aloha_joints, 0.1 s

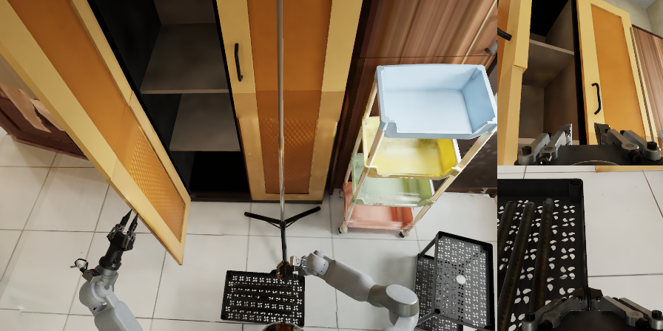R joints 0 60 -65 76 39 -14 -33, 462 73 206, 3 69 -72, 100 -3 1, 4. L joints 57 -48 -80 -95 -58 20 56, 458 496 837, 74 -44 51, -50 -87 -3, 26. Camera -6 -2 1839, 55 11 -83, 7 -99 -9
[0.988, -0.846, -1.398, -1.653, -1.013, 0.354, 0.980, 0.27, -0.003, 1.039, -1.127, 1.327, 0.687, -0.249, -0.573, 0.04]

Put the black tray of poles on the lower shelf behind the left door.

[1.077, -0.911, -1.389, -1.671, -0.994, 0.313, 1.102, 0.28, -0.003, 1.039, -1.127, 1.327, 0.687, -0.249, -0.573, 0.00]
